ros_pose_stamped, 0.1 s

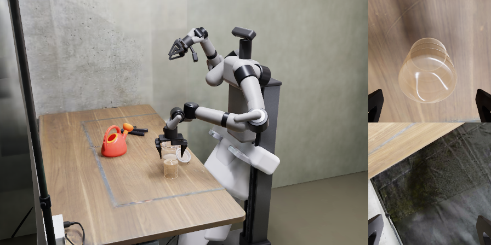R 274 -259 457, 81 0 -59, 30 86 41, 89. L 425 173 101, 0 0 -100, -98 19 0, 89. Camera 940 1687 839, -33 -88 -34, -93 36 0
right_pose: {position: {x: 0.2738, y: -0.2589, z: 0.4571}, orientation: {x: 0.237, y: 0.859, z: 0.120, w: 0.438}}
right_gripper: {position: 0.0889}
left_pose: {position: {x: 0.4252, y: 0.1728, z: 0.1013}, orientation: {x: 0.637, y: -0.771, z: 0.001, w: 0.002}}
left_gripper: {position: 0.0889}

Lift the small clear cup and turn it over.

left_pose: {position: {x: 0.4264, y: 0.1691, z: 0.0877}, orientation: {x: 0.636, y: -0.772, z: 0.002, w: 0.001}}
